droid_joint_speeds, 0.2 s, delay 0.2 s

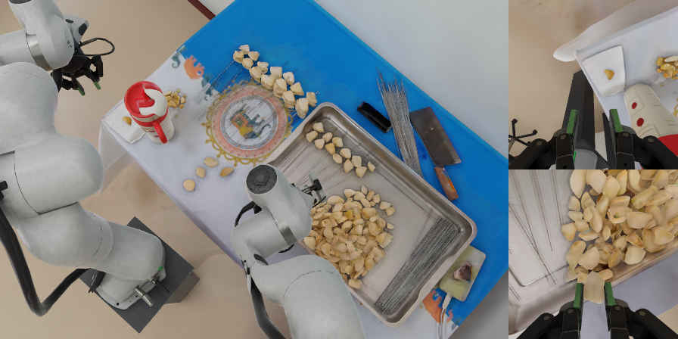R joints 40 10 9 -132 -22 134 94, 359 37 105, 11 -24 -96, -46 -88 16, 27. L joints 24 -1 32 -129 -1 118 -5, 268 690 197, -8 -16 -98, 89 -46 0, 41. Camera 133 -17 1363, 20 17 -97, 64 -77 0

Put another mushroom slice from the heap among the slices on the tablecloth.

[0.00, 0.17, 0.15, 0.21, 0.23, 0.06, -0.38, 0.70, 0.00, 0.00, 0.00, 0.00, 0.00, 0.00, 0.00, 0.55]
